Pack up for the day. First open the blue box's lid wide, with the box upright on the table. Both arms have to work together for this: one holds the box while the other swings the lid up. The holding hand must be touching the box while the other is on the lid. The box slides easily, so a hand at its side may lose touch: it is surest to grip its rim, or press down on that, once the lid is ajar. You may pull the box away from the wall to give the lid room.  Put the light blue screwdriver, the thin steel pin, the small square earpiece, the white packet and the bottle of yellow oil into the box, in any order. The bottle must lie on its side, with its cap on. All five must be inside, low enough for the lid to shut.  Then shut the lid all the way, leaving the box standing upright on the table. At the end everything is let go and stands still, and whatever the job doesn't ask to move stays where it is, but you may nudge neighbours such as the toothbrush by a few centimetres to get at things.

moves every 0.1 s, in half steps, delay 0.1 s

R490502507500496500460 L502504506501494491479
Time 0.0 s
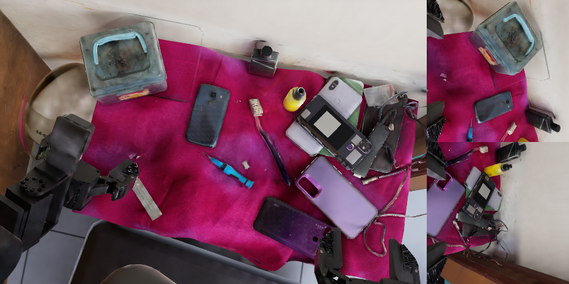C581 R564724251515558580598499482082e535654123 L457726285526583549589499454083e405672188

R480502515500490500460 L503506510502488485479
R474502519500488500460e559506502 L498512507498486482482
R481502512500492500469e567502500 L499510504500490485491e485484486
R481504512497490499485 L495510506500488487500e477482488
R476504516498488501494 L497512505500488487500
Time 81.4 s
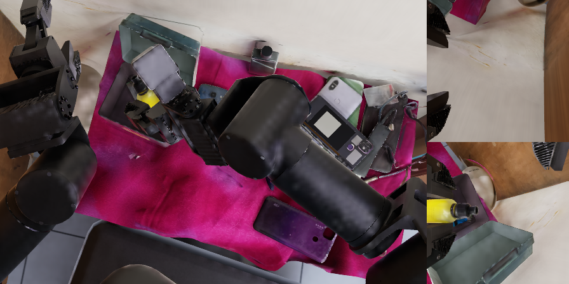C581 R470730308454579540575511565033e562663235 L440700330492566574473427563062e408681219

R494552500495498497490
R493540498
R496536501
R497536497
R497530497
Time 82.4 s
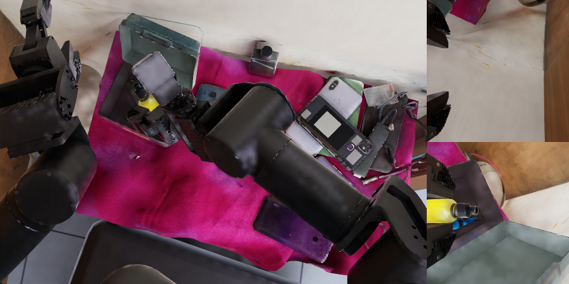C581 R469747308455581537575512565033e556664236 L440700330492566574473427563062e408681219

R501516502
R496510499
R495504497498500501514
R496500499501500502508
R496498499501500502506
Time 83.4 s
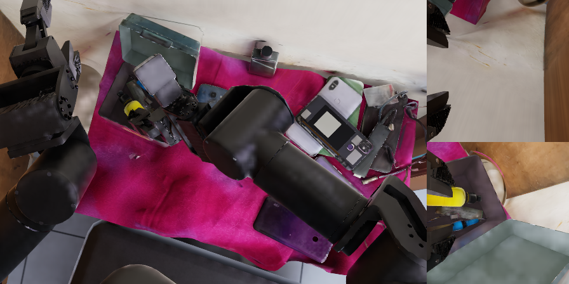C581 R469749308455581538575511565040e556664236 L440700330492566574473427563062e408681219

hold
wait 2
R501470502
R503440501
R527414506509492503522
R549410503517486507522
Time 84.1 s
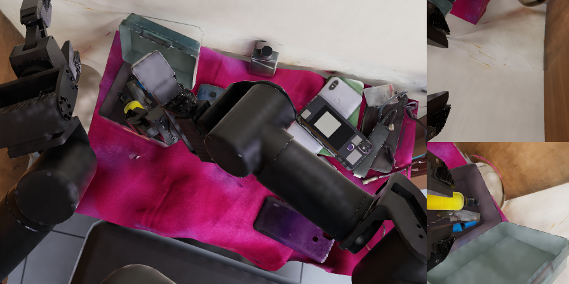C581 R469742308454581537574512566042e560663236 L440700330492566574473427563062e408681219

R573418500521482508518
R575420497524480511508
R569438514521484508500
R555456529516486505500
R545462536514488506500
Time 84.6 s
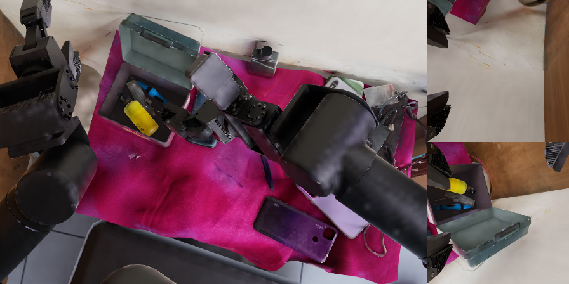C581 R486724310442570543563505577062e582655230 L440700330492566574473427563062e408681219

R543478549509492503500
R536490562507494502500
R529492560506498500500e488498514
R501506548e472510517
R470516539
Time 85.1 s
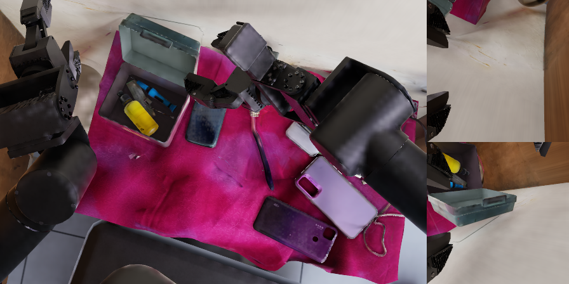C581 R494719322438565544558500581062e584652232 L440700330492566574473427563062e408681219

R455522529
R458524526
R465506488
R472484452
R473478435
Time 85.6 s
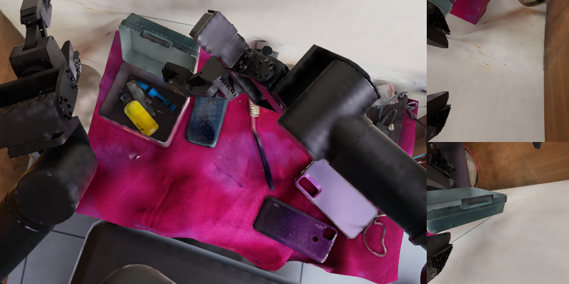C581 R484721325438565545559500581062e576655236 L440700330492566574473427563062e408681219

R468482431
R475488447
R477498446e504524474
R475504441e502530468
R476508445
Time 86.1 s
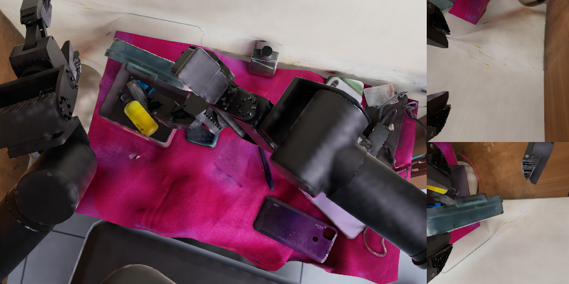C581 R478718311439565545559499581062e579658230 L440700330492566574473427563062e408681219

R477516448
R479526446
R479528448
R483534453
R485540459
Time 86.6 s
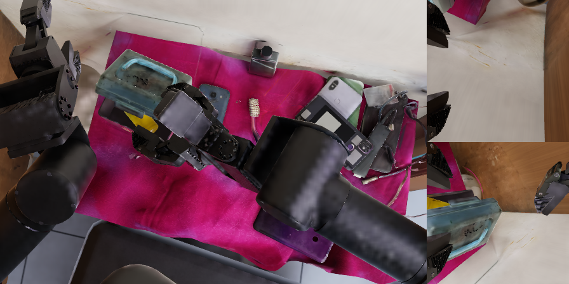C581 R472723298438565545558500581062e579663224 L440700330492566574473427563062e408681219

R484542457
R490538468
R494532481
R496532482
R496526487e493514483
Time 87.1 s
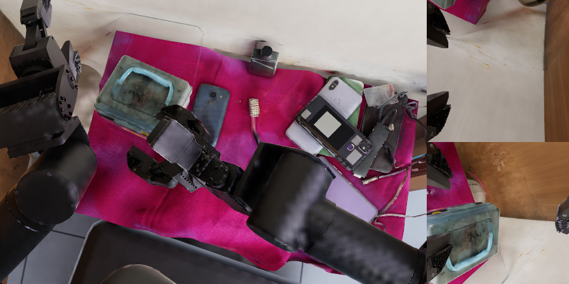C581 R469731291438565544558500581062e578667220 L440700330492566574473427563062e408681219

R497520490e493514485
R498518492
R499516496
R497512499
R497512497
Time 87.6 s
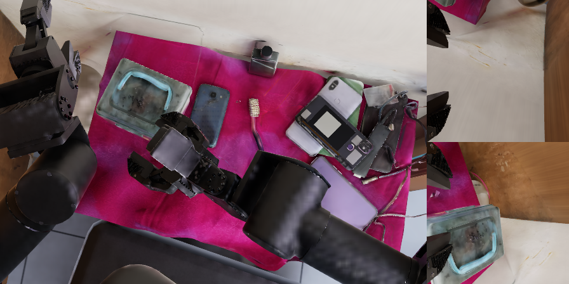C581 R469735289438565545559500581062e576669218 L440700330492566574473427563062e408681219

R499514498
R499516496
R499510496
R499504496
R499504498
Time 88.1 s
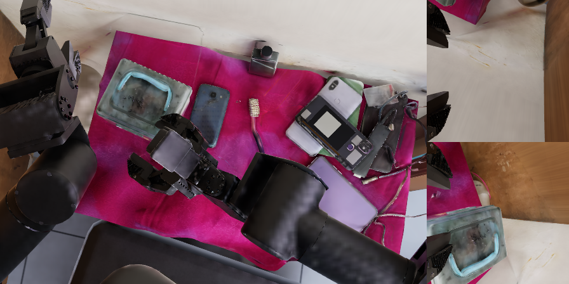C581 R468737289438564545559500581062e577669217 L440700330492566574473427563062e408681219

R499504498
R499504498
R499504498
R501504497
R501504497
R501504497
R501504497
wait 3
R510476493
R519448486
R540424479
R549410476505498503500
R551426476
R538436482505500503500
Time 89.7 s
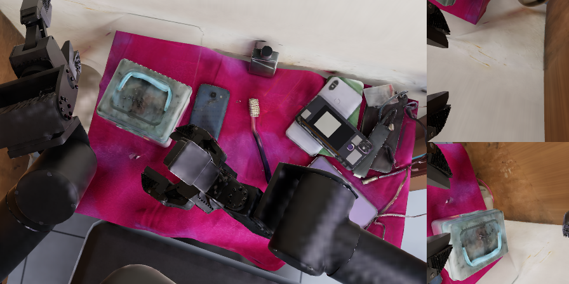C581 R477727281438566542558501582063e585665213 L440700330492566574473427563062e408681219

R519460494e521492479
R503478503e505502490
R497486505
R496486508
R498488507
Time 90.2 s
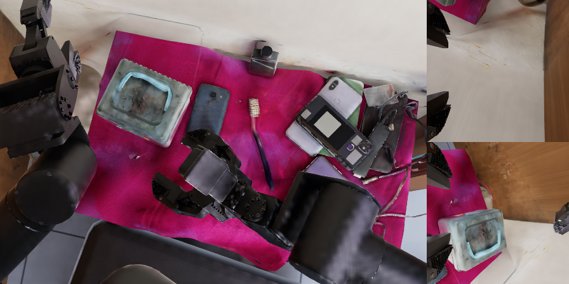C581 R481722279438565543558501582063e590663210 L440700330492566574473427563062e408681219

R498488507
R497490505
R500494506
R499496503
hold
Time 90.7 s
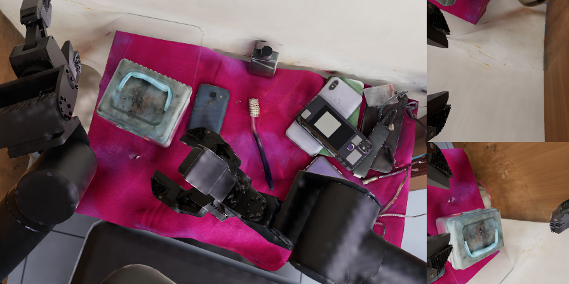C581 R481720280438565544558501582063e590663210 L440700330492566574473427563062e408681219

hold
hold
hold
hold
hold
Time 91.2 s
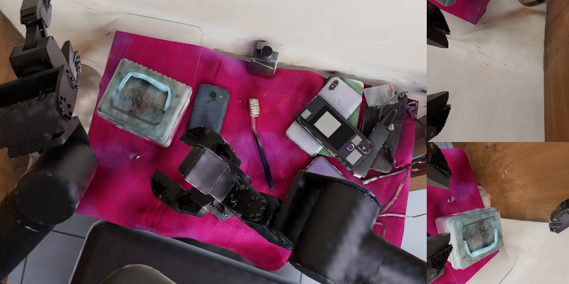C581 R481720280438565544558500582063e590663210 L440700330492566574473427563062e408681219

hold
hold
hold
hold
hold
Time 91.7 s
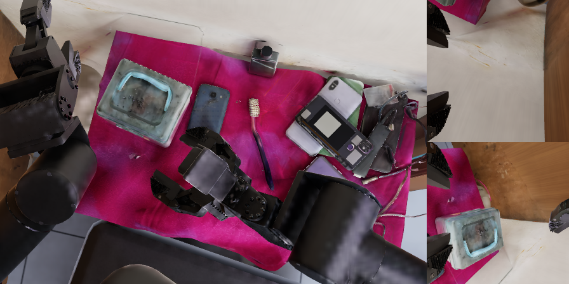C581 R481720280438565544558500582063e590663210 L440700330492566574473427563062e408681219

hold
hold
hold
hold
hold
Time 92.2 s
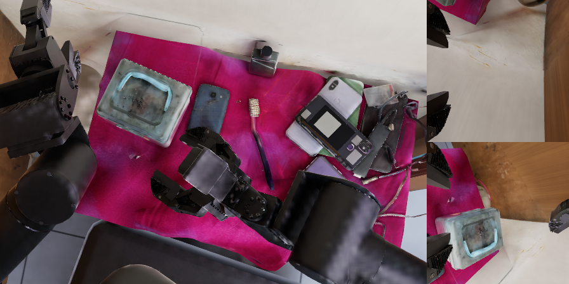C581 R481720280438565544558500582063e590663210 L440700330492566574473427563062e408681219

done
